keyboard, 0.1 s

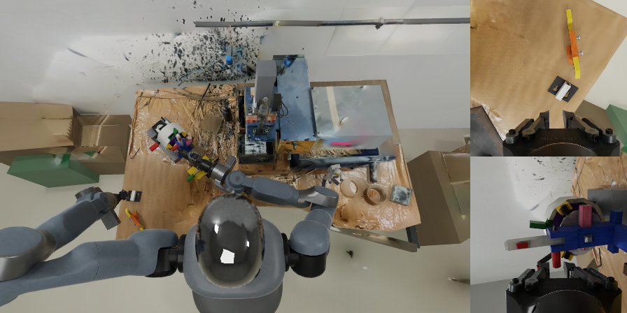R -256 1075 437, -85 12 51, 5 99 -15, 22. L -485 1116 250, -8 94 33, -89 9 -45, 21. Camera 1283, -1 93 36, 100 1 0

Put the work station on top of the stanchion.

R> x1 L> a1 f2 s5 k1 q1
